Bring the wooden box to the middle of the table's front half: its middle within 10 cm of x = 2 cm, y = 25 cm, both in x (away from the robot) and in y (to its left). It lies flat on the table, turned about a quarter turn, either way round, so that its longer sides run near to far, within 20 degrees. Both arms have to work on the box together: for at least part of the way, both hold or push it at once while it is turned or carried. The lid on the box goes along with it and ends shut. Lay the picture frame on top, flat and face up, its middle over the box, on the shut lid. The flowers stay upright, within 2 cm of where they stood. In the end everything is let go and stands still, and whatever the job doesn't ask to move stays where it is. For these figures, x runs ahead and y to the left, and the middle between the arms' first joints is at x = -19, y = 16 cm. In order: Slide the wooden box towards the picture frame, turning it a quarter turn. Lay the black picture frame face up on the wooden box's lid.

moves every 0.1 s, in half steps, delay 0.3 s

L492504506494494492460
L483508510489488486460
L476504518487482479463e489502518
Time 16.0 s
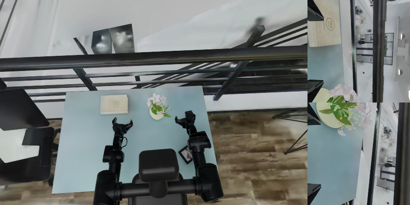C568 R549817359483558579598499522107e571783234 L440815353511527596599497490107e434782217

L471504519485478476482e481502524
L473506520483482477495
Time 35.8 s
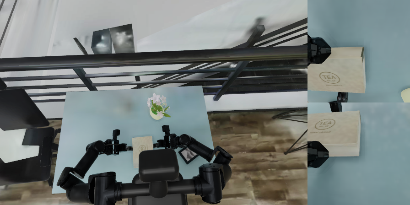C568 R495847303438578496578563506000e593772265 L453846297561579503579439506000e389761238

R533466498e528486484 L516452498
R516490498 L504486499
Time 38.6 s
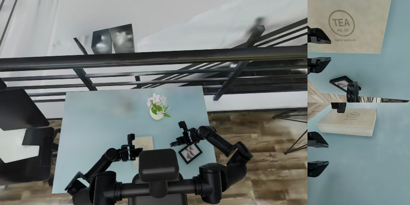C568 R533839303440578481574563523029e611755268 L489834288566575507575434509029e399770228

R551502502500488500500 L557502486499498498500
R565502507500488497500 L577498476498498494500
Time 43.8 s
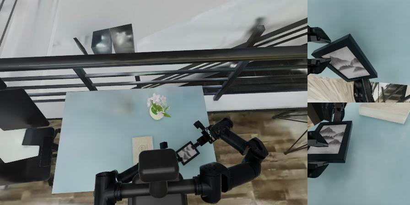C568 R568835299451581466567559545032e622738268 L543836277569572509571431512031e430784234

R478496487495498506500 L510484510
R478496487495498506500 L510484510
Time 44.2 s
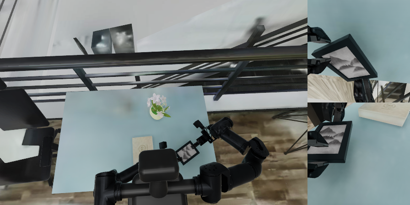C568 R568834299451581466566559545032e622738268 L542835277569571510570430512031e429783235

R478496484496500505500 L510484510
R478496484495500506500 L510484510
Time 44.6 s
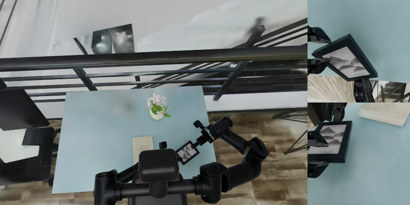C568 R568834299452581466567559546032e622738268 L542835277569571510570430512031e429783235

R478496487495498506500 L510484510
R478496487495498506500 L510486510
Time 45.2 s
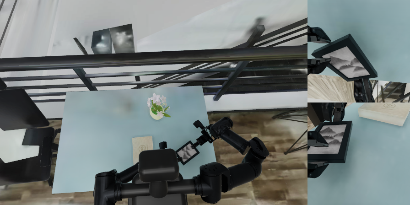C568 R568833299452581466567559545032e622738268 L542834277569571510570430512031e429783235

R415486483498510507500 L441478518
R428488483496506508500 L456480515
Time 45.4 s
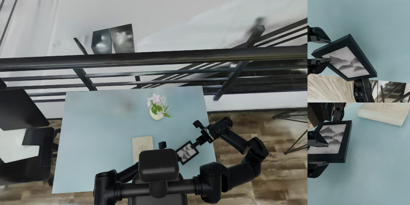C568 R566833299451581467568559544032e622738268 L540834277569571510570430512031e427783235

R428490483496504508500 L457482512
R420492482496508508500 L448482514
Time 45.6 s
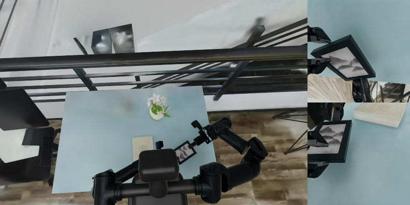C568 R559832299450581470570558541032e621740268 L533833279569571510570430512031e421781234

R427492482496506508500 L455486513
R427492482496506508500 L457486512
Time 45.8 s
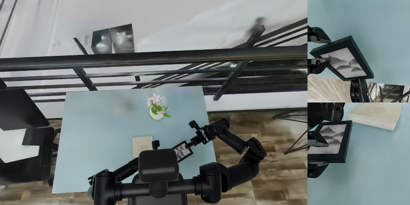C568 R556832299449581471571559540032e620741269 L529833279569571510570430512031e417780234

R418492483496510508500 L448484514
R427492485496506508500 L457488512
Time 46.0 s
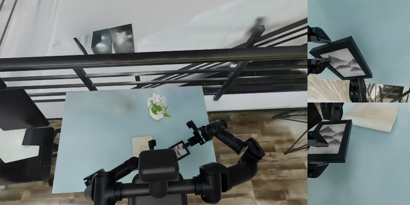C568 R549832299448581473572559537032e619744269 L522833280569572510570430512031e411777234

R425492483496506508500 L457488512
R415492483496510508500 L447486512
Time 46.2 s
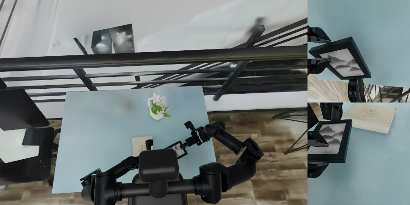C568 R543832299447581475574558534032e618746269 L515832281569571510570430512031e407775234

R425490483496506511500 L457488512
R427490482497506510500 L459488508
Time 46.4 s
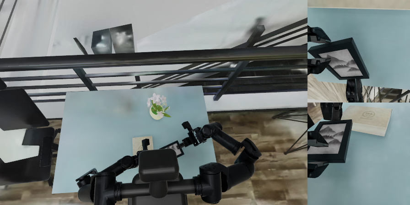C568 R540832299447581476574558532032e617748269 L512832282569571511570430512031e404773234

R418490483498510507500 L450484510
R424488481496506508500 L457488509
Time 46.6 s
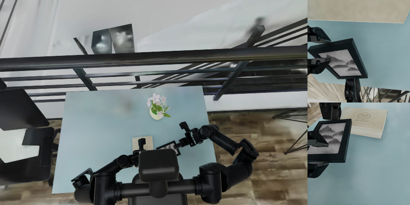C568 R534832298445581478575559529032e615750268 L505832283569571511570430512031e399770234

R425490479494506509500 L459488508e477478492
R417490482496508508500 L449486508e471472491
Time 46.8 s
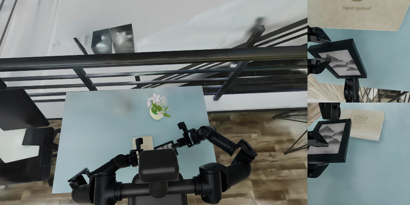C568 R529832299445581481576559527032e614752268 L500832284569571511570430512031e396767234

R426488480496506508500 L459488508
R424488481496506508500 L459492508
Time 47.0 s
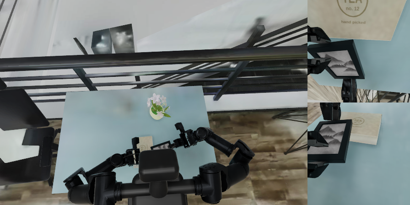C568 R524832298444581483577559524032e612754268 L494832285569571511570430512031e392764233

R415488483498510507500 L450490507
R423486480497506510500e468538487 L458492506
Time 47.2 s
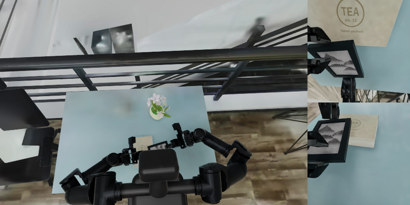C568 R517833298443581485578559521032e610757268 L487832286569572511571430512031e389761232

R423486480496506511500e465538486 L459492505
R415488483496510508500 L452488506498502494500
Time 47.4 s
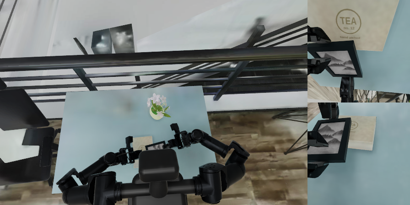C568 R511833298443581488579558518032e607760267 L481832287569571511570430512031e386757233

R423486483497506510500 L459490505
R429484481497504510500 L465492506500506497500
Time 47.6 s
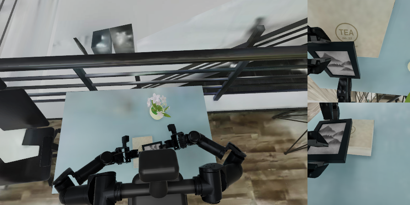C568 R508833298442581488579559516032e605763266 L477832287569571511570430512031e384754233

R432486485498506507500 L469490505501508494500
R431486484499506508500 L468492507501508494500
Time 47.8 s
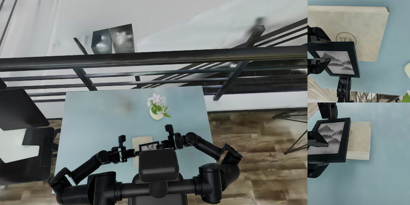C568 R502833297442581491580559513032e602766265 L471832288569571510570430512031e381751233

R442486486499504508500 L479492505501506494500
R455494486498502507500 L492498503499504496500
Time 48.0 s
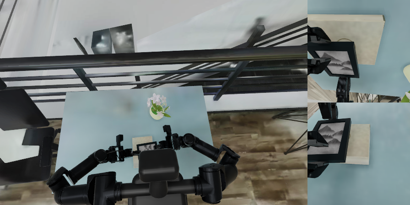C568 R497833297442581492580559511032e599768265 L467832288569571509571430511031e380749234

R463500487498500507500 L501504502
R468502487498500507500 L506506501501502494500
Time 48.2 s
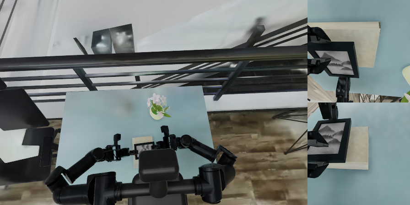C568 R492833297441581494580559509032e596770264 L461832289570571507571430508031e379747235

R469502488498500507500 L507504500501502494500
R472498489498500507500 L510502500501502494500
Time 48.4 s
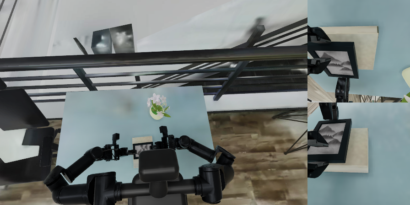C568 R491834297441581494580559508032e595771264 L460833289569572506571430508031e379747236

R474500489498500507500 L513502501500502493500
R477502489498500507500 L517504500500502493500
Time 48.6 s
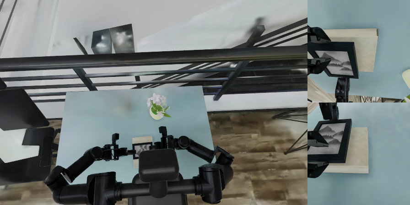C568 R490836296441580495580559508032e594772264 L458835290569572506571430508031e379747236

R480502490498498507500 L519504499
R480494490498498507500 L519496499
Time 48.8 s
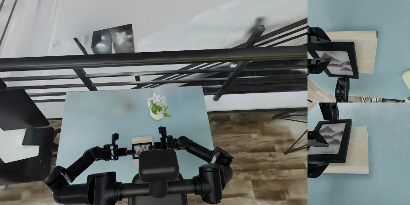C568 R489837296441580495580559507032e593772264 L458836290569572506571430507031e379748236

R482490489499498506500 L519490499
R482490489 L519490499
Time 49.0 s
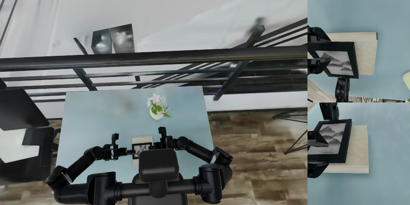C568 R489838296440580495580560507032e593772264 L458837290569572506571430507031e380748236

R482490489 L519490499501500494500
R482490489496498505500 L520490497
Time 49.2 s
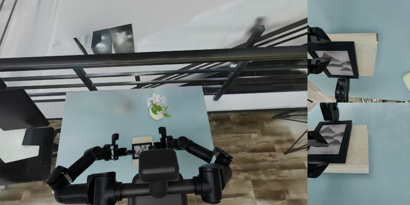C568 R489838296440580495580560507032e593772264 L458838290569572506571430507032e380749236

R482490489496498505500 L520488497500500493500
R482490489499498506500 L519488499500500493500
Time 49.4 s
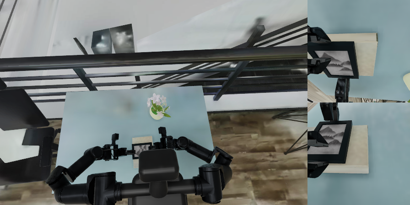C568 R489838296440580495580560507032e593772264 L458838290569572506571430507032e380749236

R482490489 L519488499500500493500
R482490489498498507500 L519488499500500493500
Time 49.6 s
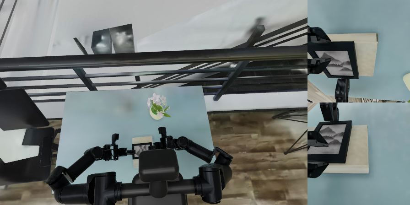C568 R489838296440580495580560507032e592772264 L458838290569572506572431507032e380749236

R482490489496498505500 L522488499500500493500
R482490489 L522488499500500493500
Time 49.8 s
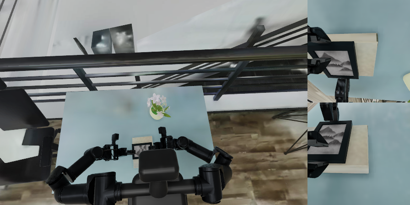C568 R489838296440580495580560507032e592772264 L458838290569572506572431507032e380749236

R482490489 L522488499500500493500
R482490489499498506500 L520488497500500493500
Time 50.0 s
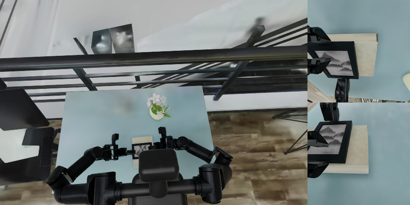C568 R489838296440580495580560507032e592772264 L457838290569572506572431507032e380749236

R482490489499498506500 L520488497500500493500
R494496489499498506540 L509494498500500493540
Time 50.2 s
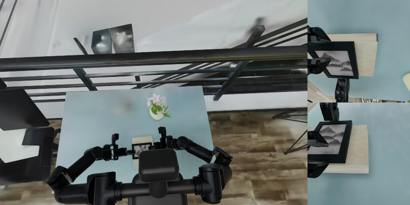C568 R489838296440580495580560507032e592772264 L457838290569572506572431507032e380749236

R506502491498500507540 L498500497500500493540
R529496496498500501540 L471496494499500498540
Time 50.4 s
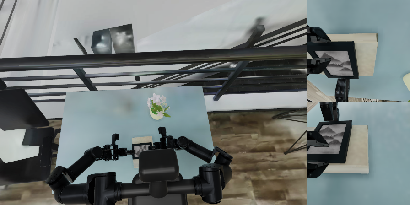C568 R489838296440580495580560507032e592772264 L457838290569572506572431507032e380749236

R546486501499500498540 L455484493498500501540
R552452504500500500533 L446454495500500503534
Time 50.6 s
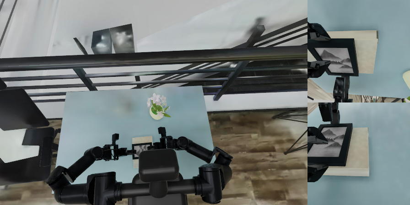C568 R488838295438578494578563507062e593772263 L458837290572569506569428507061e380748236

R558430504500500500519 L444430492501502502521
R558412507502500499506 L444414494501502502508
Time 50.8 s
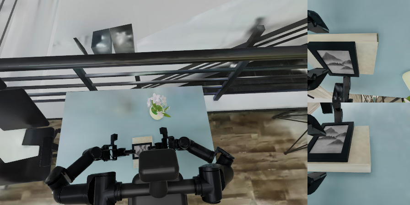C568 R491837296438578494578562507080e596771263 L455837289572569506569428507078e378746236

R554406505 L448408494
R530442503 L469444495
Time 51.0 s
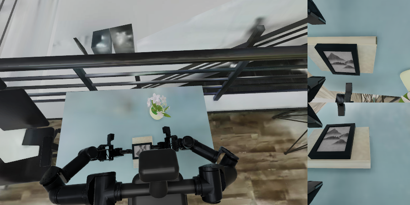C568 R496832296438578494578562506103e601768262 L450831289572569506569428507102e375740236

R511484502 L488484497
L504500495
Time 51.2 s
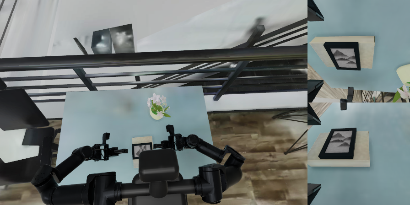C568 R502822296438578493578562506107e606763262 L445822288572569506569428507106e372729236

hold
hold
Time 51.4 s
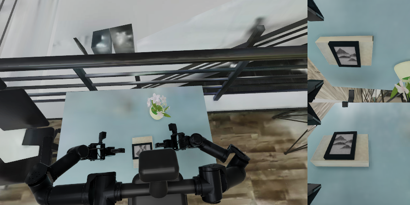C568 R505818297438579494578562507107e609760262 L442817288571570506570429507106e370722237

hold
hold
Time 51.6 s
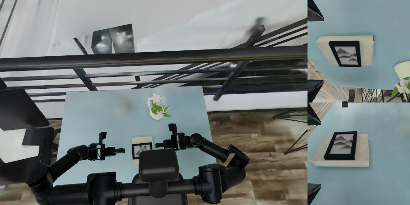C568 R505818297438579494578562507107e609760262 L442817288571570505570429507106e370722237

hold
hold
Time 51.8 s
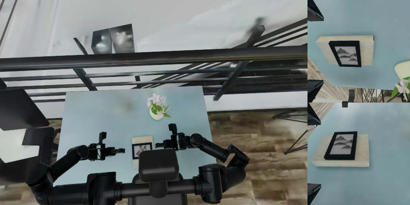C568 R505818297438578494578562507107e609760262 L442817288571570505570429507106e370722237

hold
hold
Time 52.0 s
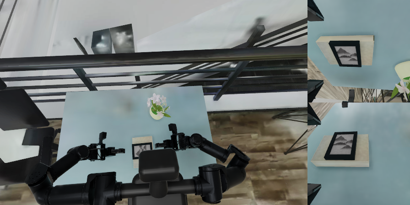C568 R505818297438578494578562507107e609760262 L442817288571570505570429507106e370722237

hold
hold
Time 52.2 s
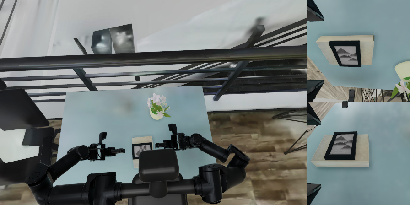C568 R505818297438579494578562507107e609760262 L442817288571570505570429507106e370722237

hold
hold
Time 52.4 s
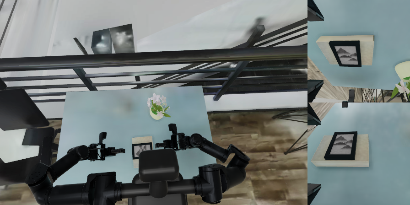C568 R505818297438579494578562507107e609760262 L442817288571570505570429507106e370722237

hold
hold
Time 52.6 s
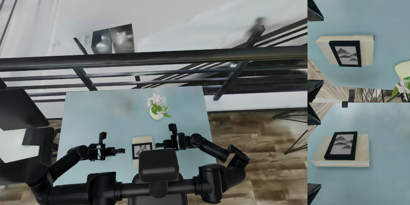C568 R505818297438579494578562507107e609760262 L442817288571570505570429507106e370722237

done
